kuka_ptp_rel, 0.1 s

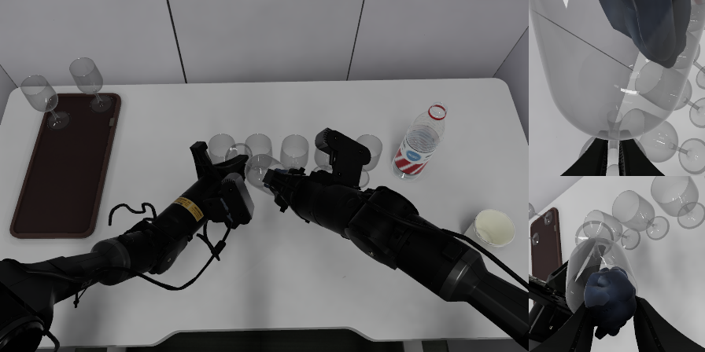R joints 45 84 -64 -9 32 71, 301 -28 257, 55 44 -71, -16 -78 -60, 26. L joints -35 99 -41 1 -38 58, 380 42 189, 79 -56 -27, -50 -31 -81, 7. Camera -4 1 866, 47 0 -88, 0 -100 0

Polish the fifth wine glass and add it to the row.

R: PTP_REL {A1 0.26, A2 0.03, A3 -0.05, A4 -0.48, A5 -0.24, A6 7.12}
R: GRIP(0.0)
L: GRIP(0.0)
